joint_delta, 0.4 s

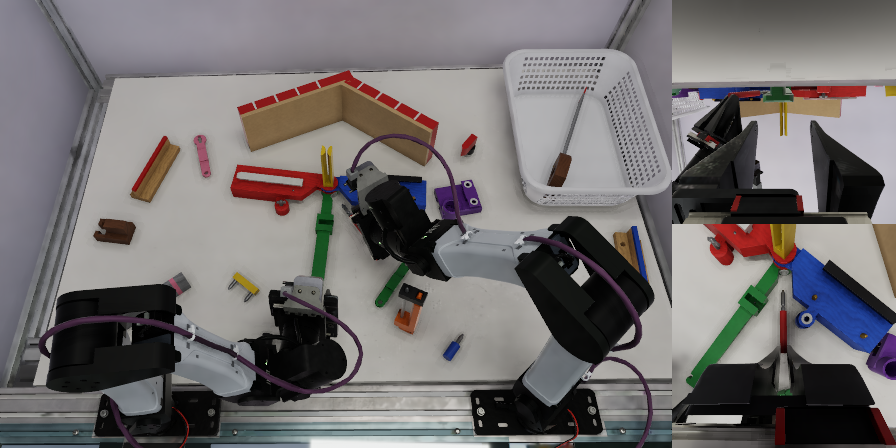R joints 42 95 45 7 7 6, 310 -47 33, 62 40 -67, 54 -84 0, 10. L joints -83 94 23 32 -73 -36, 190 57 52, 98 -11 -17, 11 99 1, 54. Camera -177 -14 929, 50 3 -87, 0 -100 -3

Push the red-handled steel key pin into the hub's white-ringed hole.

R498542507545499497490 L500500500500500500499
